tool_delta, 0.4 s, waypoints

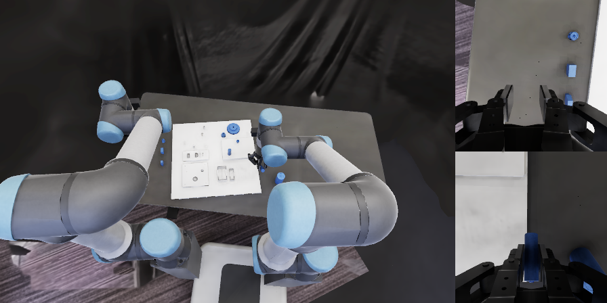R 159 1004 489, 1 99 -15, 99 0 10, 14. L -363 937 583, 0 100 0, 100 0 9, 28. Camera 1080, 1 87 48, 100 -1 0

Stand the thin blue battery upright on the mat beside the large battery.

R514541505501454501487 L500500500500500500501
